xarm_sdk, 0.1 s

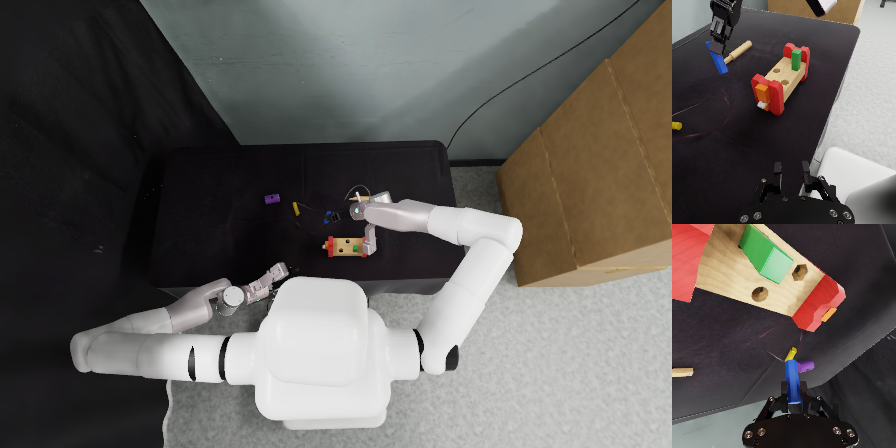R 441 -31 127, 21 60 -77, -55 73 41, 15. L 247 92 70, 39 -72 -57, -88 -47 -1, 26. Camera 19 -23 1189, 35 -2 -94, -4 -100 1
right.set_servo_cartesian([440.6, -30.7, 127.1, 151.7, 29.0, -157.6])
right.set_gripper_position(184)
left.set_servo_cartesian([246.5, 91.9, 69.9, -179.2, -55.2, -62.5])
left.set_gripper_position(309)

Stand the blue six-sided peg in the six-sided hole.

right.set_servo_cartesian([439.1, -29.9, 126.3, 168.0, 38.0, -128.5])
right.set_gripper_position(0)
left.set_servo_cartesian([246.6, 92.1, 69.9, -179.2, -55.2, -62.6])
left.set_gripper_position(319)
